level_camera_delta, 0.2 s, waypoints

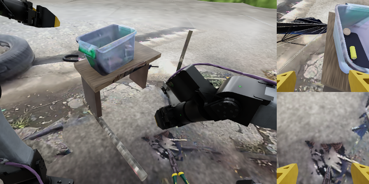R 120 360 299, -21 82 53, 93 -1 38, 60. L -305 133 529, 54 47 70, 82 -9 -57, 60. Camera 556, 3 65 76, 100 -4 0

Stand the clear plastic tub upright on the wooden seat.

R500500500500500500501 L501500500501501500501
